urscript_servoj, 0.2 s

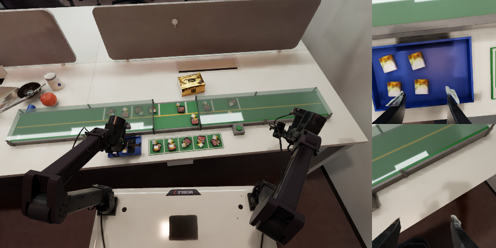R joints -35 51 48 -46 -7 -6, 225 -434 167, 57 -28 -77, -44 -90 0, 57. L joints -13 66 38 -42 -4 -10, 238 258 43, 30 -1 -95, -5 -100 -1, 52. Camera -166 0 866, 54 -2 -84, -3 -100 1
servoj([-0.6073, 0.8833, 0.8306, -0.8021, -0.1163, -0.1064]) # right
rq_move(90) # right
servoj([-0.2319, 1.1590, 0.6719, -0.7305, -0.0782, -0.1685]) # left
rq_move(105) # left

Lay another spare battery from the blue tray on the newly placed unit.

rq_move(87) # right
servoj([-0.1887, 1.1458, 0.6624, -0.7391, -0.0557, -0.1294]) # left
rq_move(103) # left
